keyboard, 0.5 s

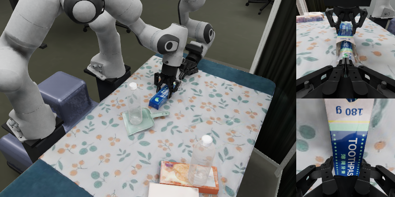R 76 778 905, -19 94 -28, 83 -1 -56, 51. L 180 783 1053, -53 38 -76, -82 -1 57, 1. Camera 806, 0 67 74, 100 0 0

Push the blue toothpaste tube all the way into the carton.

R> x1 L> a15 s21 x1
